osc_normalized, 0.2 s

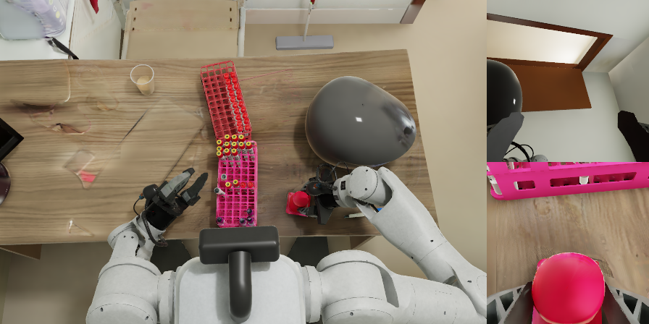R 273 -171 41, 10 56 -82, 99 -17 0, 48. L 303 95 214, 60 -71 37, -14 37 92, 81. Camera -46 -6 1268, 34 -1 -94, -3 -100 0

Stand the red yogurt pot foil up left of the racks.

[-0.001, 0.010, 0.149, 0.014, 0.000, -0.003, -0.03, 0.000, 0.000, 0.000, 0.000, 0.000, 0.000, -1.00]
